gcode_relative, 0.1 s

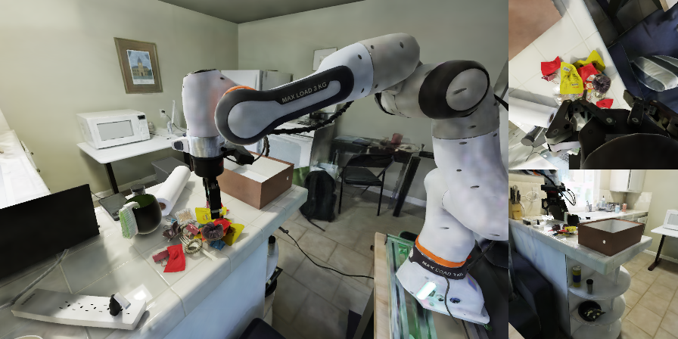R 591 334 136, 0 0 -100, -77 64 0, 82. Camera 262 676 471, 45 -79 -42, -86 -51 2

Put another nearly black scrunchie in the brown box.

G91 G1 X0.0 Y1.0 Z-7.3 A-0.2 B-0.5 C0.0 S82.5
